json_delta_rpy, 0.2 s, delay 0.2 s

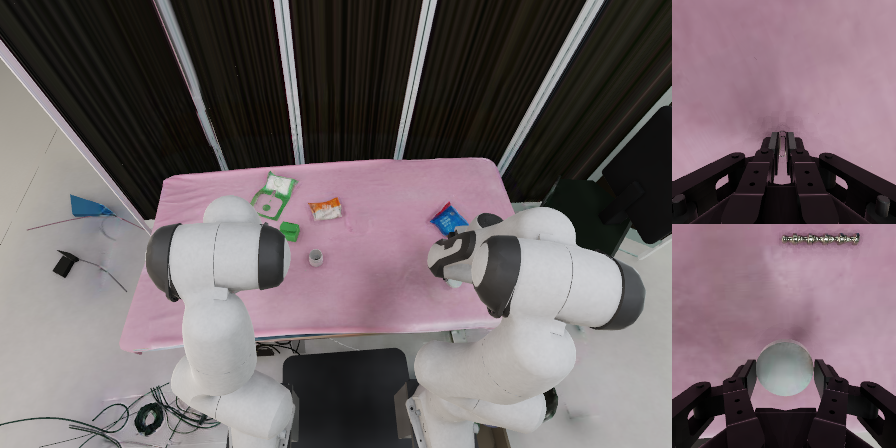R 362 -358 72, 0 0 -100, -1 -100 0, 51. L 397 307 27, 1 1 -100, -93 36 0, 7. Camera -115 37 1153, 54 -1 -84, -3 -100 -1

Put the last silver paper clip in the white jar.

{"right": {"grip": 0.13}, "left": {"position": {"x": 17.3, "y": -52.8, "z": 12.4}, "rotation": {"roll": 0.0, "pitch": 0.1, "yaw": 0.0}, "grip": 0.00}}
